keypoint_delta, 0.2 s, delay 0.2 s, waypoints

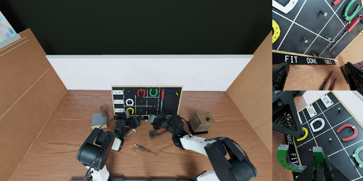R 88 660 405, -72 17 67, 39 -71 59, 11. L -13 721 425, 56 21 80, 65 -71 -27, 80. Camera 849, -1 72 70, 100 2 0

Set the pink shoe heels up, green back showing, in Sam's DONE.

R490510516544506541546531526 L508513508464547539406490517
